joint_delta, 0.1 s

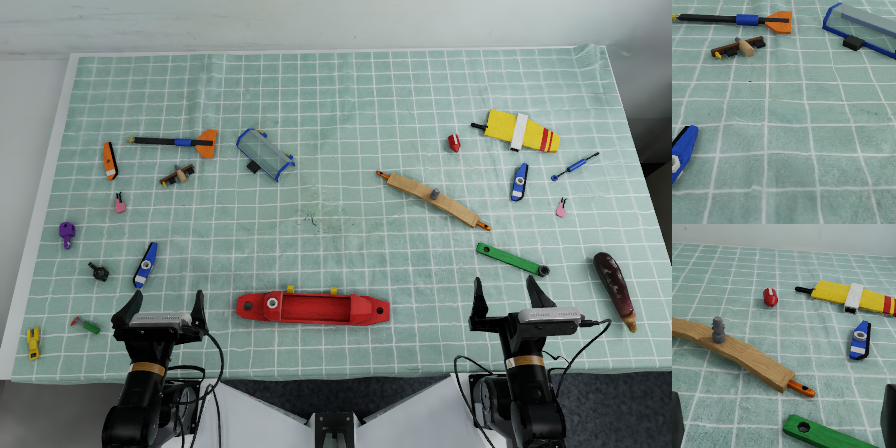R joints 0 1 -1 -7 17 3, 182 -297 165, 97 -1 -25, 1 -100 9, 83. L joints -3 0 2 2 23 -5, 175 294 122, 92 -2 -38, -2 -100 1, 103. Camera 6 0 928, 36 -1 -93, -2 -100 0

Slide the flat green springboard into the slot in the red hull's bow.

R495577433491583444481
